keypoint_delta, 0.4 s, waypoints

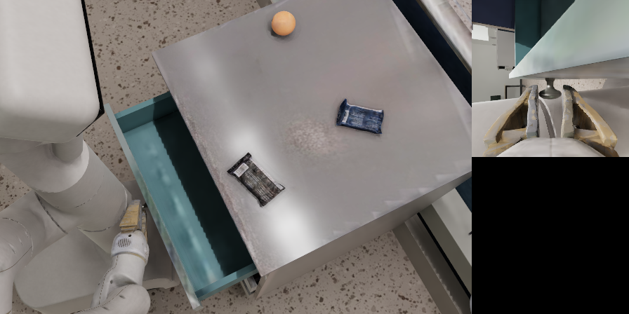R -246 1173 304, 3 37 93, 17 91 -37, 31. Camera 1003, 0 94 35, 100 0 0

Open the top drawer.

R496500499493469512505531486
